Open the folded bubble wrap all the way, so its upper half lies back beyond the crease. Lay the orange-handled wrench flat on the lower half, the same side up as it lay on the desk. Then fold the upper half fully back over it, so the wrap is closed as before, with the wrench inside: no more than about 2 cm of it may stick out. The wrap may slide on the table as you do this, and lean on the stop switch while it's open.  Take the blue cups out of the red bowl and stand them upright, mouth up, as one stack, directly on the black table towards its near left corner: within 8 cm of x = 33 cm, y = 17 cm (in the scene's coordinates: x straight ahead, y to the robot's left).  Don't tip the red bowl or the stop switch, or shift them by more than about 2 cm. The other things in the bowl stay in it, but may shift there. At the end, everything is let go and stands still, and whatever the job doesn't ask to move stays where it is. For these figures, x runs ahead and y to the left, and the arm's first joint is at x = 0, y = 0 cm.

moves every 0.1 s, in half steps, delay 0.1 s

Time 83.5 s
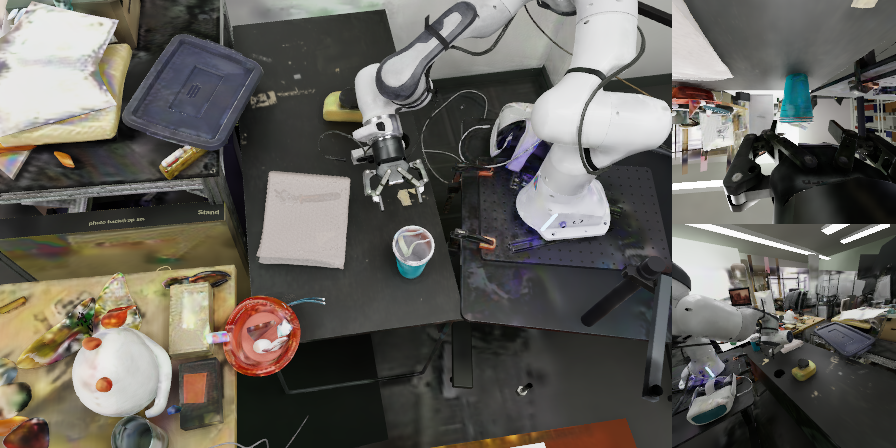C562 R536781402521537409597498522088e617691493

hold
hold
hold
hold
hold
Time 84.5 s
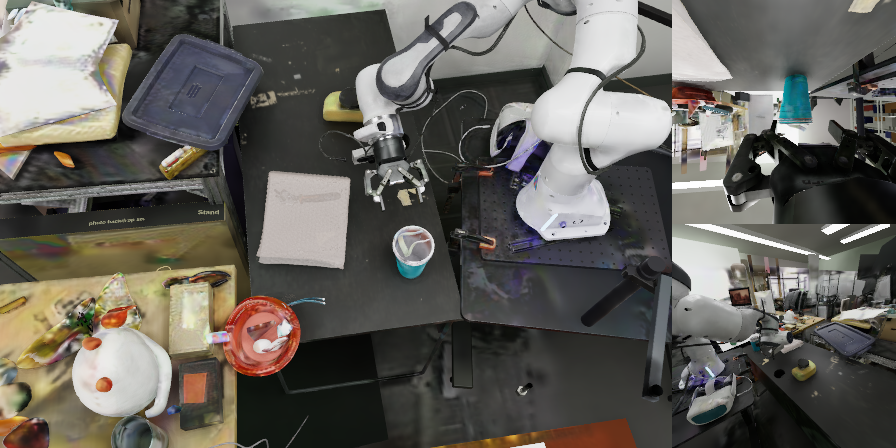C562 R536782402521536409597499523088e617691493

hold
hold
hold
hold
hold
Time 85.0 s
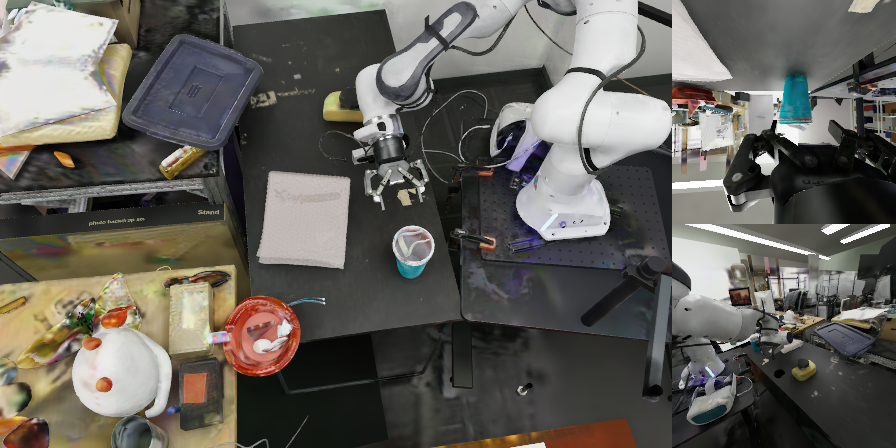C562 R536782402521536409597499523088e617691493

done
